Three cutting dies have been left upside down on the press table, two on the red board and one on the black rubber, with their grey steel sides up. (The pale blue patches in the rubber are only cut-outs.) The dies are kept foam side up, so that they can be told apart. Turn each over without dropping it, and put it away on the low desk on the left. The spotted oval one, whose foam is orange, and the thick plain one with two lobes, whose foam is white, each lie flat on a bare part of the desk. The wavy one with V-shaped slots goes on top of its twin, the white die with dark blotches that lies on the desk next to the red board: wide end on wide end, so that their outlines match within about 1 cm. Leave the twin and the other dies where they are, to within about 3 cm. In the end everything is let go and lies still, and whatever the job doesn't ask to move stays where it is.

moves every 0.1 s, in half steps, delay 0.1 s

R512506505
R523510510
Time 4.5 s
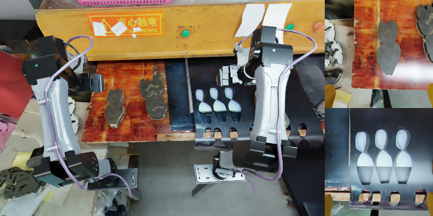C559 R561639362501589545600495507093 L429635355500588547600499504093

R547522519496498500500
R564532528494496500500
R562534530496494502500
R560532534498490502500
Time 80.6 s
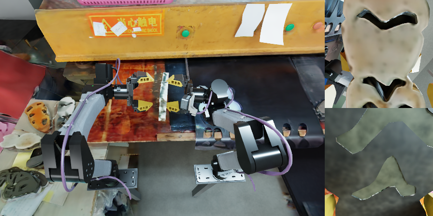C559 R499648349401487504513411543088 L487643355599513508507412547092

L500496496
hold
hold
hold
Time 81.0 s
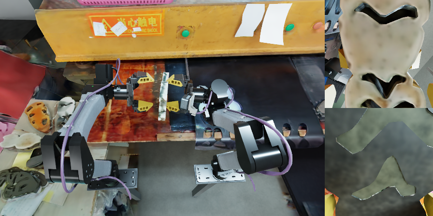C559 R499648350401487504514411543088 L487643355599511507507412547092

L506500498
L512500499
L522502499502500500500
L526508504
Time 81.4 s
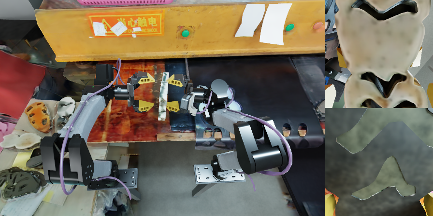C559 R499648350401487504514411543088 L489642354599511506507411545092

L525508510
L523508518500492502500
L515504521502490504500
L513506521502488504500
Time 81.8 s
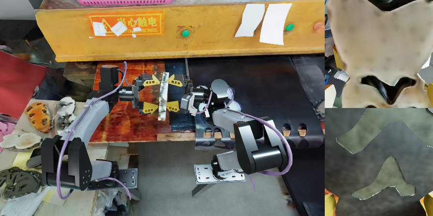C559 R499648350401487505514411543088 L493643352600510503507411545092

L515506521500488504500
L515508519500490504500
L517508521500490504500
L519510519500490504500
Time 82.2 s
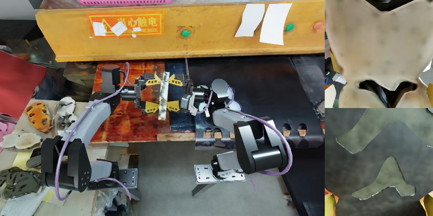C559 R499648350401487506514411543088 L495643353599510504507411545092

R496502496 L517510517500492504500
R496502496 L513510513498494504500
R494502494 L511512511498494504500
R494502494 L511512509498494504500
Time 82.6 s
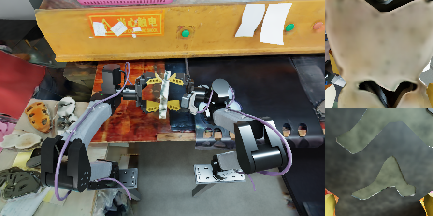C559 R500648351401487507515411543088 L495642354599510506506411544092

R494502494 L511512511498494504500
R494502494 L511512509
R495502492 L510512507
R495502490 L510512507
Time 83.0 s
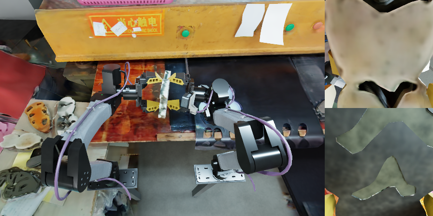C559 R500648352401487508516411543088 L495642354599510507506411544092

R495502490 L510512505
R495502490 L510512505
R495502490 L510512505
R495502490 L510512505
R495502490 L510512505
R495502490500494498490 L510512505
R495502490500494498490 L510512505
R495502490500494498490 L510512505
R495500488502494498490 L510510503
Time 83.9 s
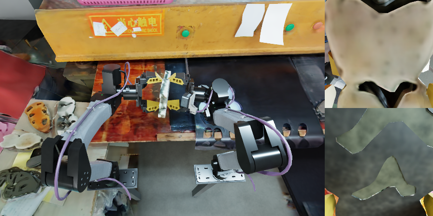C559 R500648352401487509516412544088 L495643355599510508506411545092

R495500488504494498490 L510510503
R495500488504494498490 L510508503
R495498488504494498490 L510508501
R495498488504494498490 L510508501
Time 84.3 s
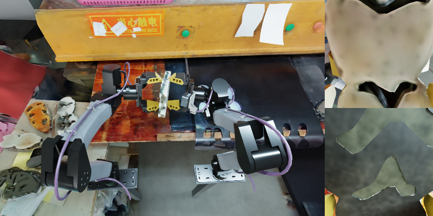C559 R500648352401487509516412545088 L495643355599511508506411545092

R495498488504494498490 L510508501
R495498488506494498490 L510508501
R495498486506494498490 L510506501
R495498486506494498490 L510506501
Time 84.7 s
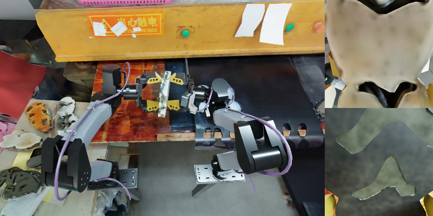C559 R500648352401487509516412545088 L495643355599511509506411545092

R495498486506494498490 L510506499
R495498486506494498490 L496506498
R495498486506494498490 L486504497
R495498486506494498490 L478502497
R497496486506494500490 L474500496
R501492490508496501490 L474494498
R504490494508498501490 L476492498
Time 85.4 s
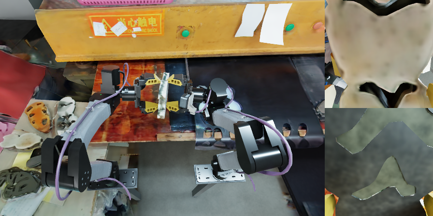C559 R498649351401488506513413547088 L494644354599512507507411545092

R506490498508500503490 L474490502
R506490502506502502490 L474490502
R506490504504504502490 L474490502
R504496504 L480494503
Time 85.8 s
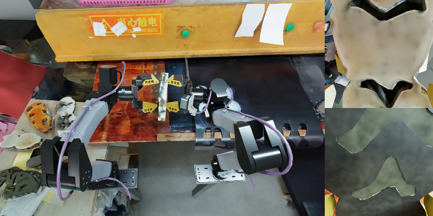C559 R498648350401488504513411544088 L491643353599512507507411545092

R504498504 L486496503
R502500504 L490498505
R502502506 L489496507
R502502506 L491494509
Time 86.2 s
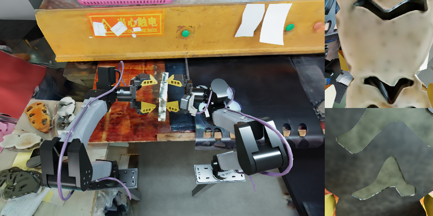C559 R498648349401487504513411543088 L490643353599512507508411544092

R502502504 L491494509
R502502504 L491496509
R502502504 L496502506
R502502504 L498504504
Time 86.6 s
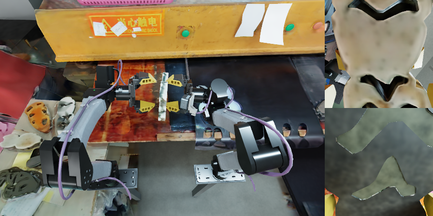C559 R498648349401487504513411544088 L489642354599512508507411544092

R502502504
R502502504
hold
hold
